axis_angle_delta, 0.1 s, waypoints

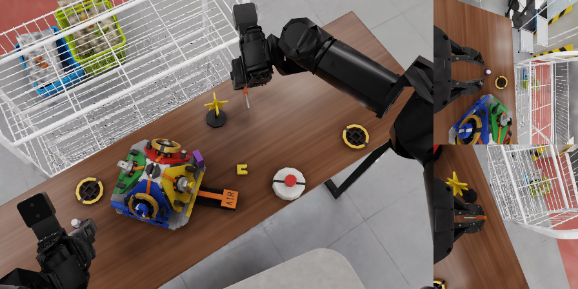R 576 -283 99, 24 -9 -97, -35 -94 0, 9. L 453 224 140, 50 -2 -87, -4 -100 0, 38. Camera 152 51 1089, 31 -18 -93, -51 -86 0

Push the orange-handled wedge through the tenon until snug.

right position: -0.8 0.8 5.8; rotation: 0.08 -0.02 1.00 9.6; gripper: 0.0
left position: 0.0 0.0 0.0; rotation: -0.40 0.49 -0.78 0.1; gripper: 3.8
